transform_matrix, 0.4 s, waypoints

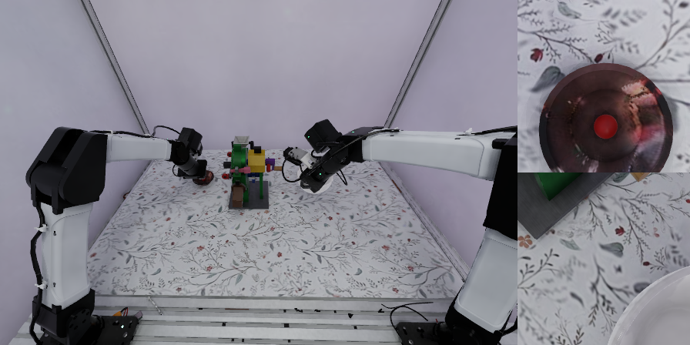R 376 -131 138, 34 30 -89, 75 -65 7, 8. L 506 267 64, 50 1 -87, 1 -100 0, 35. Camera -74 2 598, 74 3 -67, 2 -100 -2
right matrix: 0.564 0.753 0.341 0.376 0.695 -0.655 0.297 -0.131 0.447 0.069 -0.892 0.138; gripper: 0.008
left matrix: 0.866 0.011 0.500 0.506 0.009 -1.000 0.007 0.267 0.500 -0.002 -0.866 0.064; gripper: 0.035

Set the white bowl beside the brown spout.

right matrix: 0.173 0.965 0.195 0.243 0.848 -0.247 0.469 -0.037 0.501 0.084 -0.861 0.182; gripper: 0.002
left matrix: 0.866 0.012 0.500 0.506 0.009 -1.000 0.008 0.267 0.500 -0.002 -0.866 0.064; gripper: 0.036
